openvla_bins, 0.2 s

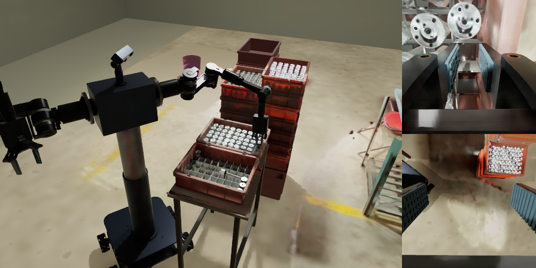R -686 140 1214, 17 93 32, -36 36 -86, 84. L 382 60 1992, 5 83 55, 92 17 -34, 22. Base. Head 45 42. Camera 1279, 0 -83 -56

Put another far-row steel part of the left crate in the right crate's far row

128 128 128 128 128 128 255 128 131 133 128 127 128 111 128 128 128 128 128
